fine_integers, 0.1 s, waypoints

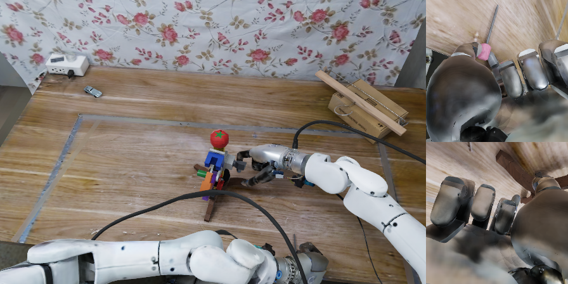R 536 -89 63, -20 68 -71, -96 -28 1, 30, tips 30 -138 245, 30 -178 245, 29 -143 144, 51 -138 138, 63 -148 117. L 313 -234 8, 63 -3 -77, -5 -100 0, 13, tips -39 158 226, -40 182 227, -14 157 133, 6 159 130, 23 168 117. Camera 36 -36 891, 60 4 -80, 6 -100 0
53590,-8857,6344,-20325,15291,8499,3003,3033,-13846,24531,3018,-17829,24461,2861,-14282,14444,5081,-13849,13773,6313,-14825,11702,31330,-23439,844,29439,-723,10558,1266,-3853,15826,22568,-3974,18236,22694,-1406,15718,13294,567,15941,12987,2346,16841,11707

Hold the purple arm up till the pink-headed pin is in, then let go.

53625,-8832,6424,-20347,15249,8470,3225,3062,-13929,24497,3029,-17781,24444,2861,-14282,14443,5080,-13850,13772,6313,-14826,11702,31416,-23483,1077,29403,-572,10589,0,-3853,15826,22568,-3974,18236,22694,-1411,15727,13283,572,15933,12997,2345,16842,11706
